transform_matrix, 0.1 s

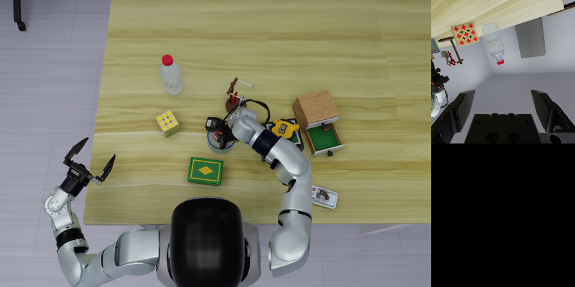R 328 -8 51, 6 34 -94, -98 18 0, 10. L 254 313 125, 89 -46 0, 45 86 26, 79. Camera -32 7 975, 35 0 -94, 4 -100 2
right matrix: -0.172 -0.983 0.063 0.328 -0.922 0.184 0.340 -0.008 -0.346 0.001 -0.938 0.051; gripper: 0.010
left matrix: 0.123 0.445 0.887 0.254 0.229 0.857 -0.462 0.313 -0.966 0.260 0.004 0.125; gripper: 0.079

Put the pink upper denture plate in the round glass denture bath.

right matrix: -0.174 -0.983 0.062 0.329 -0.925 0.184 0.332 -0.011 -0.338 0.000 -0.941 0.040; gripper: 0.000
left matrix: 0.124 0.445 0.887 0.255 0.229 0.857 -0.462 0.313 -0.966 0.260 0.004 0.125; gripper: 0.080
